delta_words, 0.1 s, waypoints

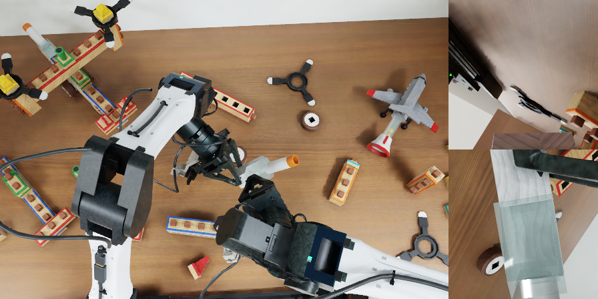R 67 685 179, -8 70 71, -47 -65 60, 58. L 22 768 243, 64 60 -48, 16 50 85, 32. Camera 893, -1 93 36, 100 1 0

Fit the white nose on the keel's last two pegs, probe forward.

R down 16 tipaway 4 ccw 5 tipright 10 close 1 L right 0 tipaway 0 close 32
